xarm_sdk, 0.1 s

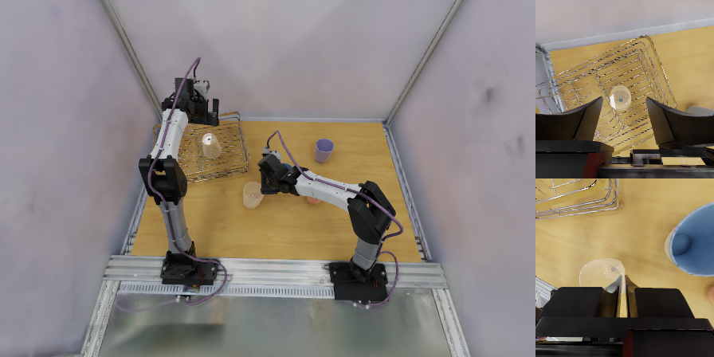R 289 46 100, 47 39 -79, 25 -92 -30, 6. L 543 283 209, 67 -17 -72, -17 -98 7, 86. Camera -170 16 945, 52 1 -86, 3 -100 0
right.set_servo_cartesian([289.1, 46.4, 100.2, -159.1, -32.1, 3.5])
right.set_gripper_position(55)
left.set_servo_cartesian([543.3, 283.1, 209.4, 174.2, -43.6, -6.0])
left.set_gripper_position(846)

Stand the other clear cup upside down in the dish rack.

right.set_servo_cartesian([297.3, 42.3, 142.1, -139.8, -31.7, -10.4])
right.set_gripper_position(0)
left.set_servo_cartesian([516.3, 268.4, 207.2, 154.6, -37.0, 6.3])
left.set_gripper_position(849)
